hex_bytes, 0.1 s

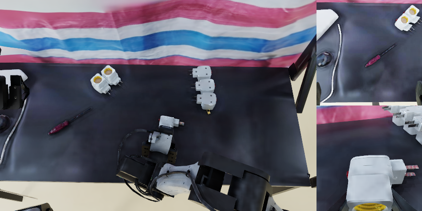R -1 854 279, 20 33 92, 98 0 -21, 37. L -360 567 282, 2 88 47, 100 -1 -1, 98. Camera 877, -2 92 40, 100 2 0

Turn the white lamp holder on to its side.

8087FD80380E80B80A598800800800800800800000
